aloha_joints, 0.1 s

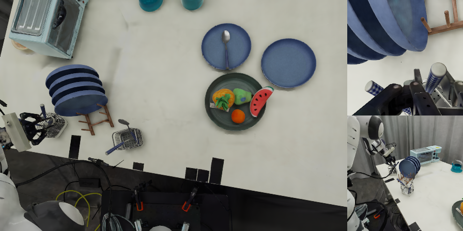R joints 21 35 35 -96 -56 113 -18, 512 444 139, 40 -31 -87, -91 -21 -34, 30. Camera 421 -205 926, 13 15 -98, -2 -99 -15
[0.371, 0.616, 0.615, -1.678, -0.980, 1.976, -0.322, 0.33]

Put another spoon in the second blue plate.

[0.358, 0.597, 0.619, -1.709, -0.983, 1.999, -0.320, 0.33]
